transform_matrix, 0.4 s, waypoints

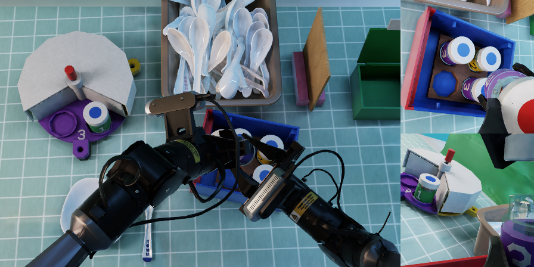R 321 -28 180, 70 70 -12, 67 -60 43, 44. L 312 5 241, 42 -44 -79, -2 -88 48, 46. Camera 53 40 1034, 33 0 -94, -1 -100 0
right matrix: -0.226 0.673 0.705 0.321 0.381 -0.605 0.699 -0.028 0.897 0.426 -0.120 0.180; gripper: 0.044
left matrix: 0.909 -0.023 0.417 0.312 0.180 -0.879 -0.442 0.005 0.376 0.477 -0.794 0.241; gripper: 0.046

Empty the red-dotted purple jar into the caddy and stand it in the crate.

right matrix: -0.207 0.668 0.715 0.307 0.378 -0.619 0.688 -0.059 0.902 0.413 -0.124 0.179; gripper: 0.000
left matrix: 0.908 -0.025 0.418 0.313 0.180 -0.879 -0.443 0.005 0.378 0.477 -0.793 0.241; gripper: 0.001
